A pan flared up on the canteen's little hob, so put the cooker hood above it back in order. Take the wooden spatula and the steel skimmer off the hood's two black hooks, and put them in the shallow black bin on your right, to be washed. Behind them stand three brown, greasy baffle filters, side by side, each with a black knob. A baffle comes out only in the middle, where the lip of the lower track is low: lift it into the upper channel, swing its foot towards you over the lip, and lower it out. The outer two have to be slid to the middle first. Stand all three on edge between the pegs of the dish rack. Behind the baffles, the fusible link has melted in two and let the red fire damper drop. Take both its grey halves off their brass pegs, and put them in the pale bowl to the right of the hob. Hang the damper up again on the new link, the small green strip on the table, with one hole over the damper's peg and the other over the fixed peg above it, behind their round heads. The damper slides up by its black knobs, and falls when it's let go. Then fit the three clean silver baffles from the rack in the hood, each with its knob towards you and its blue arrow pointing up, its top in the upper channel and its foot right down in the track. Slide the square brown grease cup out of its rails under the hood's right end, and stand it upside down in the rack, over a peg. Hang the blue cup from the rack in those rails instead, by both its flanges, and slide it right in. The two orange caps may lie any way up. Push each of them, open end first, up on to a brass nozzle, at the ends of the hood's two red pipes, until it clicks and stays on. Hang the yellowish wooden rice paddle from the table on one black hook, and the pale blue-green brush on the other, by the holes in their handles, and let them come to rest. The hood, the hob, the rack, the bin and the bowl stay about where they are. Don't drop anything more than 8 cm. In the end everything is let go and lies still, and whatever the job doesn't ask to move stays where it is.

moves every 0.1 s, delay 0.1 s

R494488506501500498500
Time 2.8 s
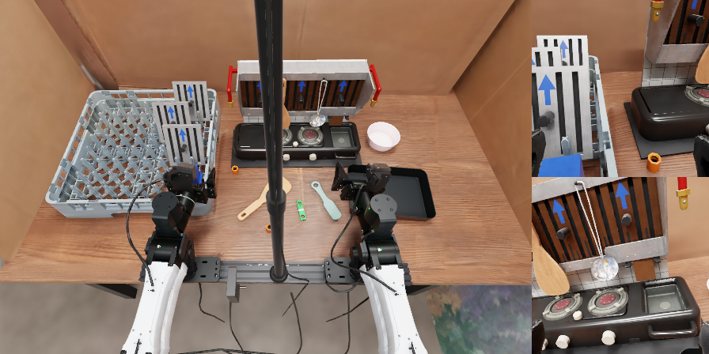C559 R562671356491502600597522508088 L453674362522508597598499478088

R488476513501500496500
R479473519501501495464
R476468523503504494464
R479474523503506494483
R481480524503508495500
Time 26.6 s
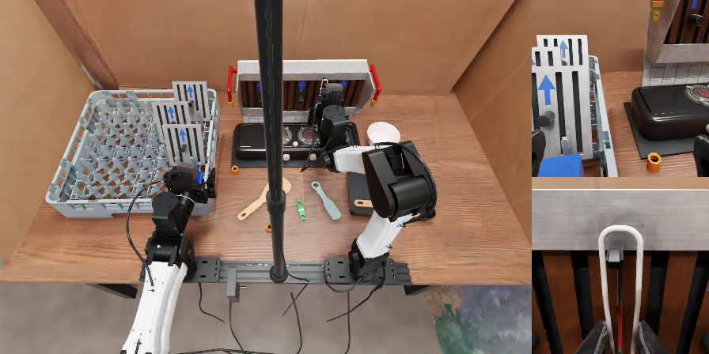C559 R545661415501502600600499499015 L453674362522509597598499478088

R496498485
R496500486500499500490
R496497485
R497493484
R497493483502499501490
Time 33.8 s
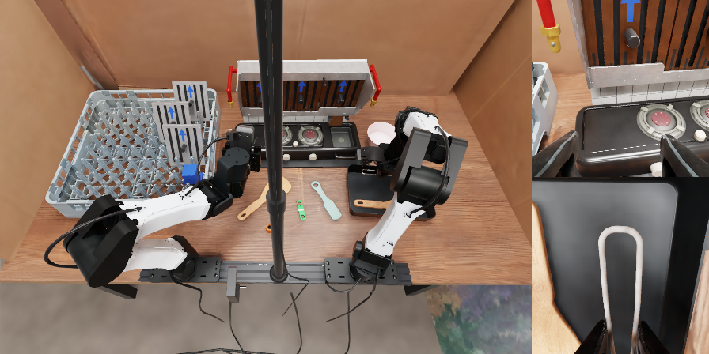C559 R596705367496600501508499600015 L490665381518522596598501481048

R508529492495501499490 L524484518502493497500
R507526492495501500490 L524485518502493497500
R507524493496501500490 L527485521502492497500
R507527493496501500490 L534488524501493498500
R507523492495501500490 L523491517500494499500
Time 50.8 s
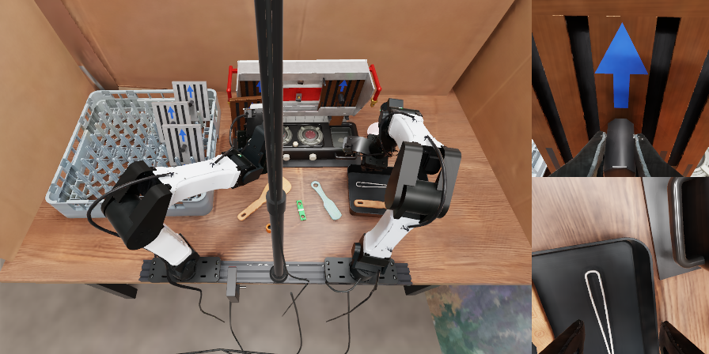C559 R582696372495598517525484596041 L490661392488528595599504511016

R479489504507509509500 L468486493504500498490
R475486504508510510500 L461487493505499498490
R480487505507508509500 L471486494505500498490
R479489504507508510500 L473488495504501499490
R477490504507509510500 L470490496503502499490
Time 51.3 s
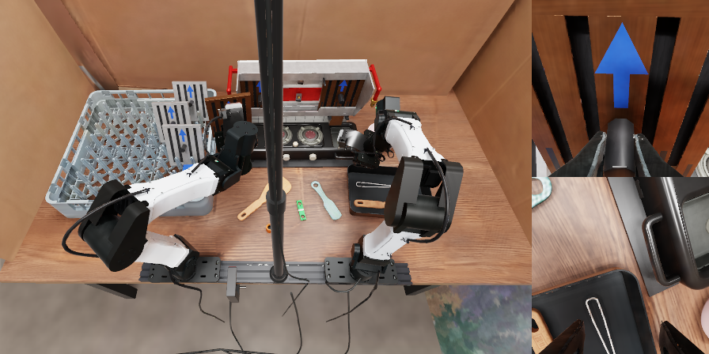C559 R575691373490596528535477591041 L475658391484524596599502516016

R472489503508509512500 L462490496504502499490
R479491503506508510500 L476489497504503498490
R479493503505508510500 L479489499503504499490
R477495505506508511500 L476489503502505500490
R472494505507509512500 L467488504503505501490
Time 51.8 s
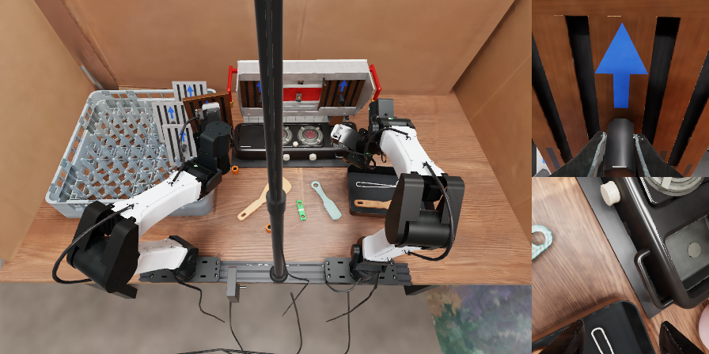C559 R567688374484591539545472585041 L461657391480522596598502520016

R480495503504507510500 L480488502503506500490
R481497505504508510500 L486486507502508501490
R481499508506509509500 L484483513500509502490
R476500508507509510500 L476479517500508502490
R483500506505508508500 L486475516502508502490
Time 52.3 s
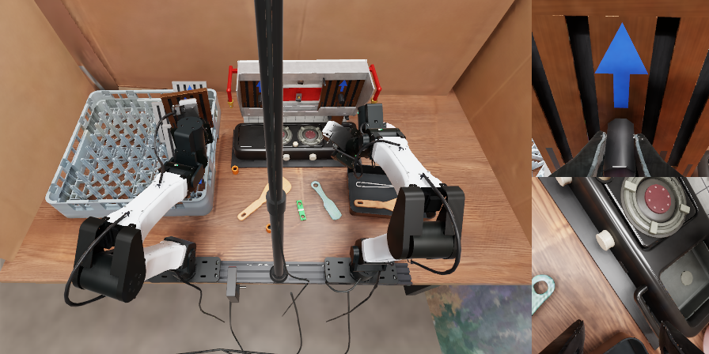C559 R557686377477583551555467577041 L443657394477523595597505522016

R483501507504509508500 L488469520503510501490
R481501511506510508500 L484471522502510502490
R477501512507511509500 L476471524501509502490
R486502508504510507500 L488473520502510502490
R487504509504511506500 L489474520502511501490
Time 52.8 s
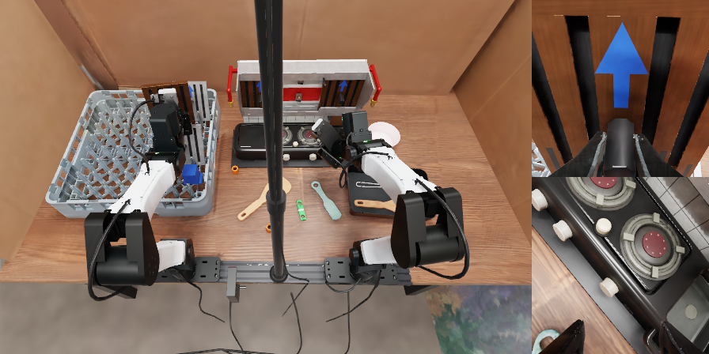C559 R547686380473574561563466570041 L431655400477527594597509522016

R484504512506511507500 L485475522501511501490
R479506513506512508500 L476475525500510501490
R488509509502510505500 L486475520502509501490
R489510510502511505500 L487476519502510501490
R487507513504512506500 L483478520502510500490
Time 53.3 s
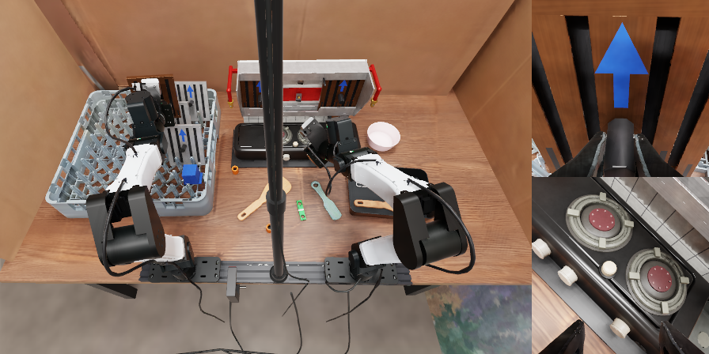C559 R537685384470564571572466561041 L419655407481533592598511517016

R482505513506513507500 L473479523501510500490
R490508510503511505500 L483479518502509500490
R491507510503512505500 L485480517502510500490
R489504512504513507500 L482481518503510500490
R483502512506513508500 L473484520502509500490
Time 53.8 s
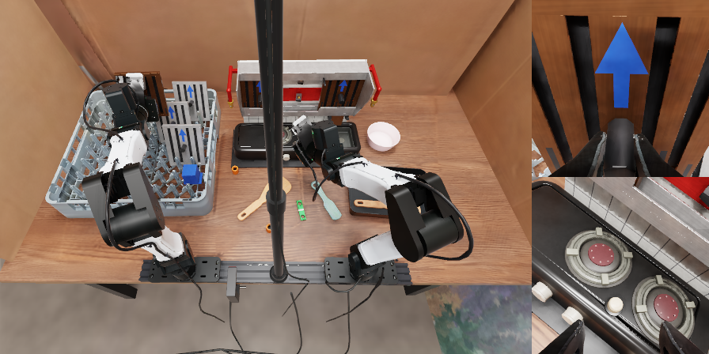C559 R528684388471553580580467551041 L406657413485538591599510512016

R492505509503511505500 L483484515502509500490
R498504509502511504500 L484486514503509499490
R500498511503511504500 L480485515503510499490
R497495512504510505500 L472488516502509499490
R499496511503509503500 L482487513503508499490
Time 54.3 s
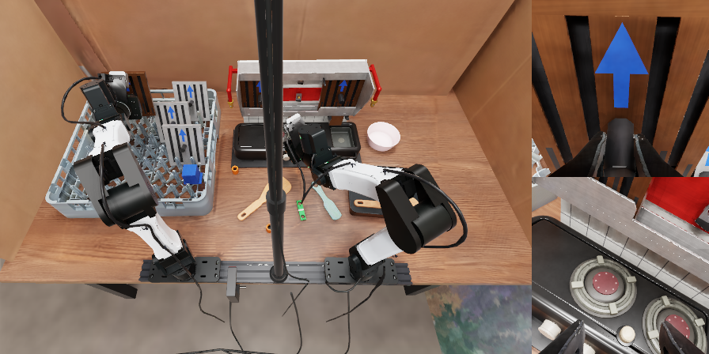C559 R522682390474545585586471541041 L393661418488543589599508509016

R497492513505509504500 L484490512504509499490
R494488515506509505500 L482492512504509499490
R492485517507509506500 L474497512503509498490
R482484516508510509500 L482508507502508498490
R472483514510512512500 L493514505502508498490
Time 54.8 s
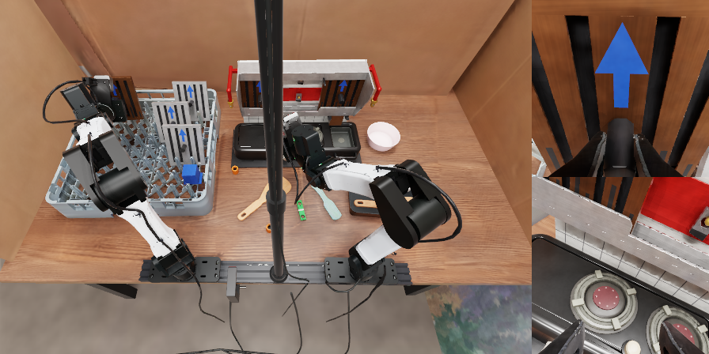C559 R519680392477539589590474534041 L380669420492547588600505507016

R471488511508512511500 L502512504503508499490
R473487512508515513500 L507516502503507499490
R474481514510518516500 L509526498502506498490
R471477515511520518500 L510531497501506497490
R472478515511522518500 L510532498501506497490
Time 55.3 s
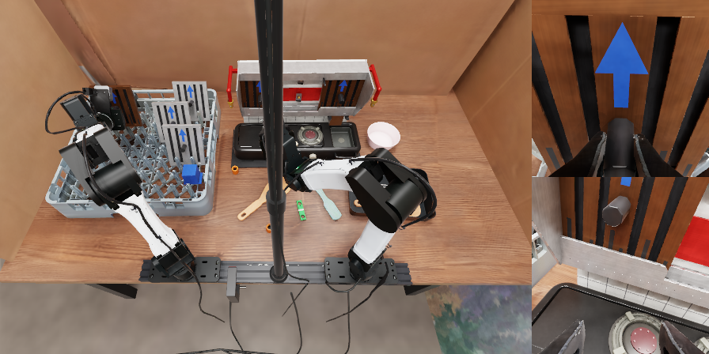C559 R503675395481524595596485523041 L377678420493546589600506505016

R485483526508521514500 L510528499501505497490
R498488535506520510500 L510525499501505497490
R507492529504515506500 L509515500501505497490
R507498528502509502500 L513515502501506497490
R507501530501506500500 L516513504502506497490
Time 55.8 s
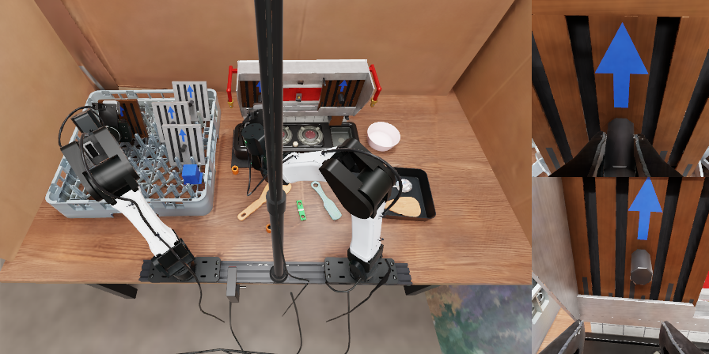C559 R494669402494514599600497507041 L377690419494547588600505504016

R504502532501504499500 L518516504501506496490
R502503523 L517512504501506495490
R501501520500502499500 L515504504501506496490
R502499520 L515503503501505496490
R503498521501503500500 L514503503501505496490
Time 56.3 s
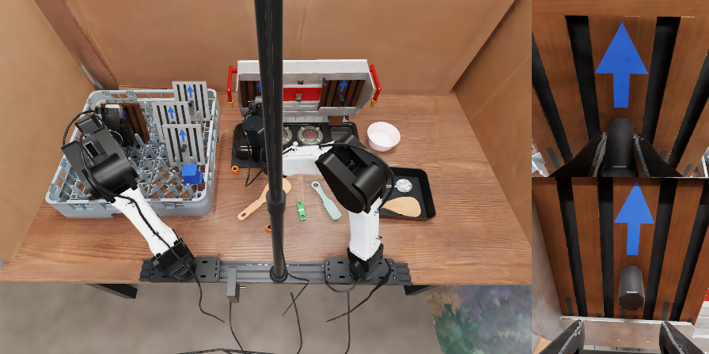C559 R496668408497513599600498504041 L378693419494546589600505504016

R504499520501503500500 L514503503500505496490
R504501519501503500500 L514503503500505496490
R504500519501503500500 L513503503500505496490
R504500520501503500500 L510503503500504497490
R504501517501503500500 L506502501500502498490
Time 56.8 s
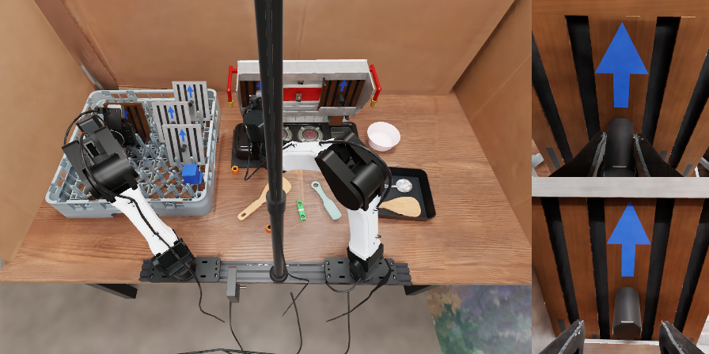C559 R496667411498512599600499502041 L380694419498546589600504501016

R503502515 L503501500
R503504512
R503503512
R503504512
R503504512
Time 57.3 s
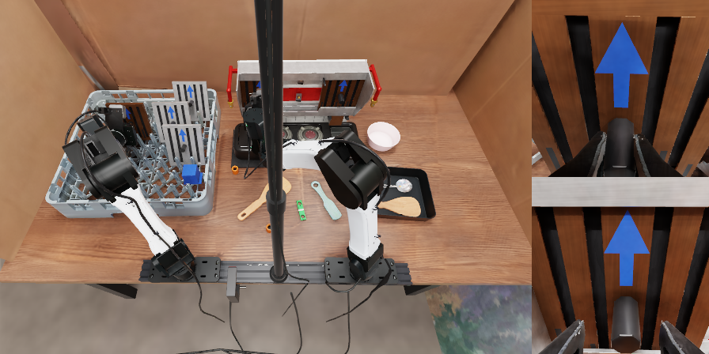C559 R496666413498511599600500502041 L381694420500545589600502499016

R503504509
R502502505
R500499502
R500498501
hold
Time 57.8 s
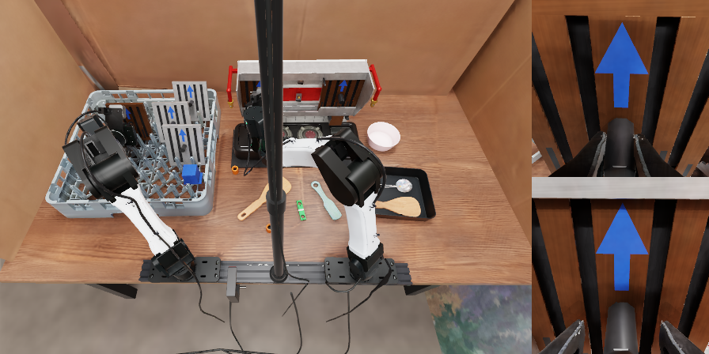C559 R497667416500512599600499500041 L381694420500545589600502499016

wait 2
R513501498
R526502496
R536503495
R539498493
R539491494 L500501500500500500518
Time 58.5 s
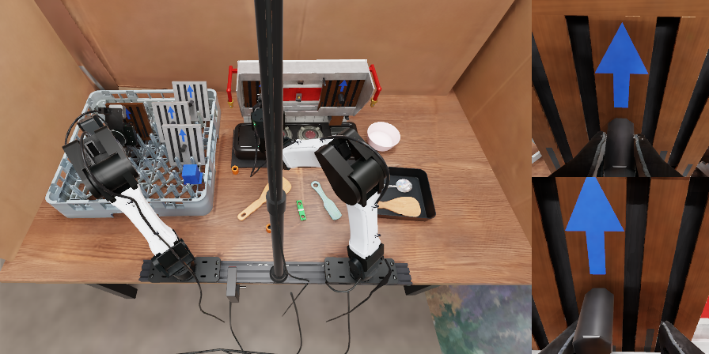C559 R502670416500513599600498500041 L381694420500545589600502499016

R539490494 L500501500500500500518
R538490494 L500490493501500501515
R537491494 L497476488503500502500
R535492494 L497468482503500503500
R532493493501499500500 L496461482505500504500
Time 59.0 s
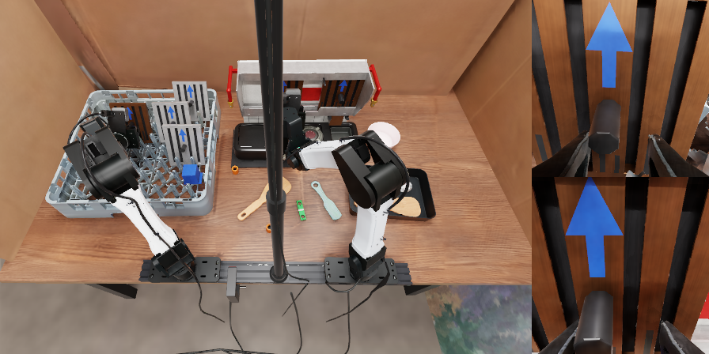C559 R519670416501513599600499499041 L384696417502548588600499499034

R525494492 L495464484505500504500
R520493493 L495471486503501503500
R515493494 L495476487
R514493495 L494476489503500503500
R513493495 L494476490503500503500
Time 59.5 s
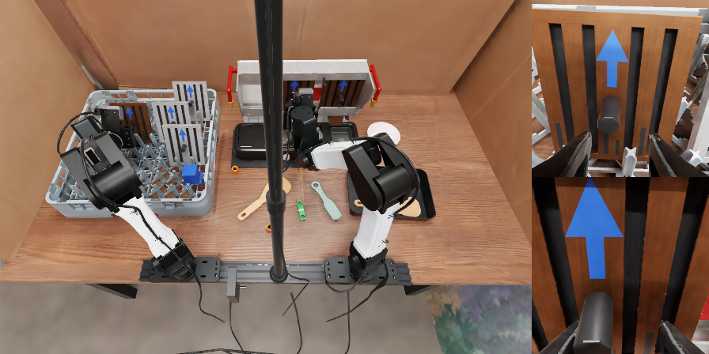C559 R527669416500513599600498500041 L384688412501547588600500499034

R513493495 L494477491502500502500
R513493494 L494478491503500502500
R513492494 L493476492503500503500
R512492494 L494476492503500503500
R510493493 L494479495504500504500
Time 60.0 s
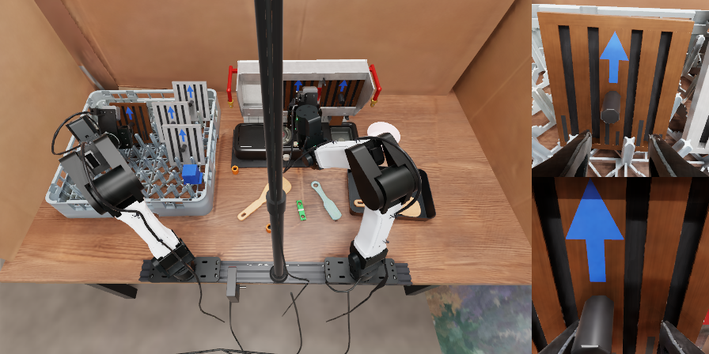C559 R530669417499513599600499501041 L384686409502549587600498499034

R508493492 L493480497504500504500
R507493492 L493483497504500503500
R507493492 L493483497504500503500
R507493492 L493483497504500503500
R507493492 L494483498504500504500
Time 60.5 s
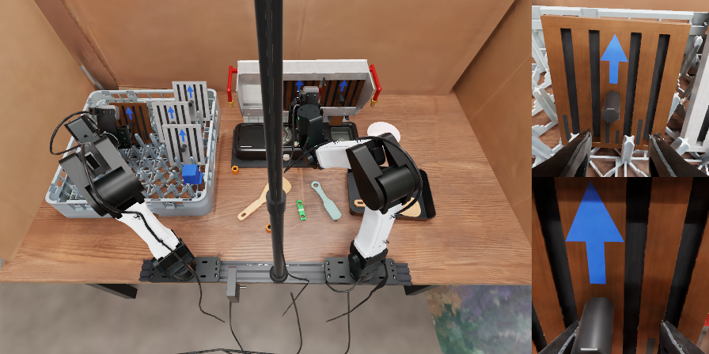C559 R530669417499514599600499501041 L384685408502548587600498499034

R505493495 L495485499503500503500
R503496497 L497490500502501502500
R502499498 L497494501
L498496501
L499496502
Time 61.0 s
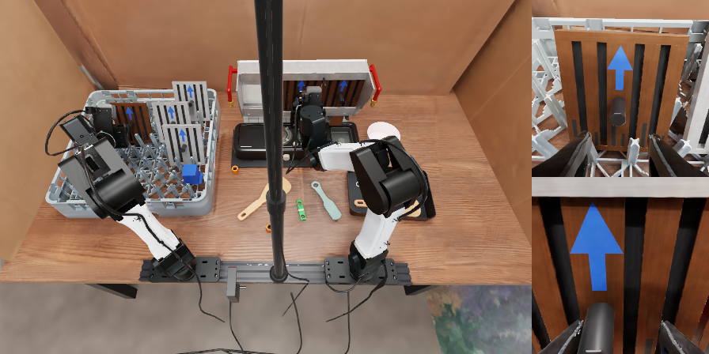C559 R532667416499512599600499501041 L383682407501546589600501499034

L498496502
L498496502
L498496502
L498497502
L499498501
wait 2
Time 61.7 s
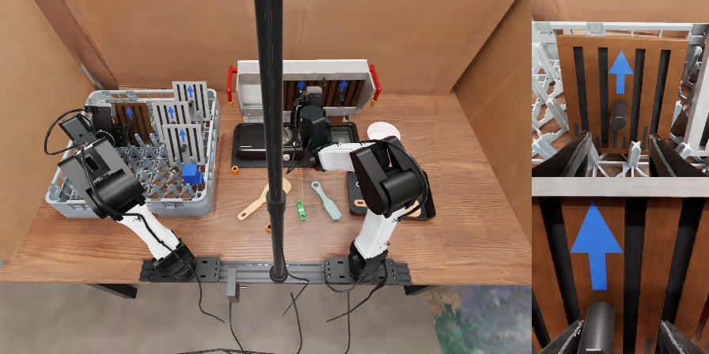C559 R532667415500512599600499501041 L382681408501546589600501498034

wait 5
L511497510
L522494519499499501500
L521494518
L527491514499498500514
L529488509499496500514
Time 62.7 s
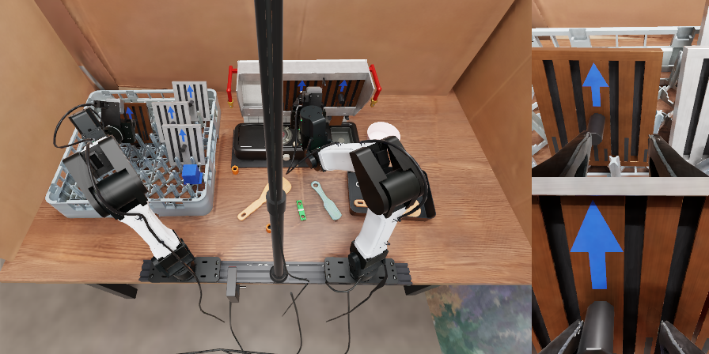C559 R532667415500512599600499500042 L389680412503546589600502495037

L533488507499496499507
L538491502498496498500
L538498496497495496500
L540502493497495496500
L541505490497495496500
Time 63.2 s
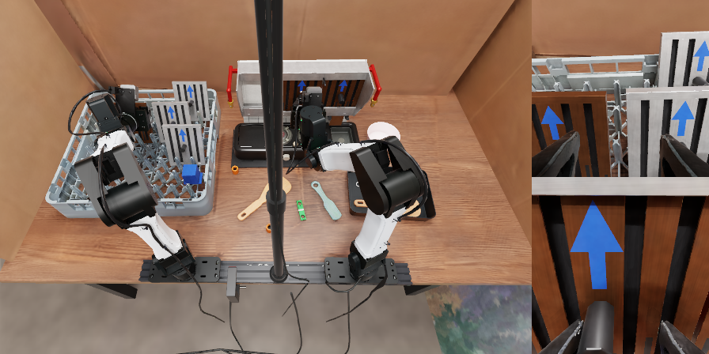C559 R532667415500512599600499500042 L404669415503543590600504494048

L541506488497495496500
L540507487498495496500
L539510486498495496500
L539514485498494496500
L538515485498494497500
